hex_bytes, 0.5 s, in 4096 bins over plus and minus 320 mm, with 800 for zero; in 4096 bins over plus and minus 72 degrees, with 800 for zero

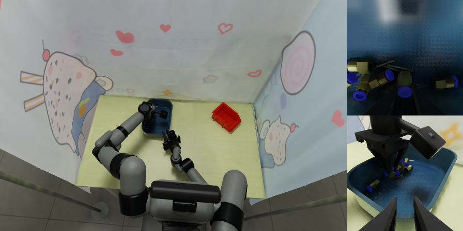R -26 1106 516, -47 18 87, 88 0 47, 20. L -126 1147 620, -5 100 1, -15 0 -99, 16. Camera 1182, 2 87 49, 100 -2 0

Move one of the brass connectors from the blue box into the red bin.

8007FF801800800800C5B8AF7EF67182E82583CFFF
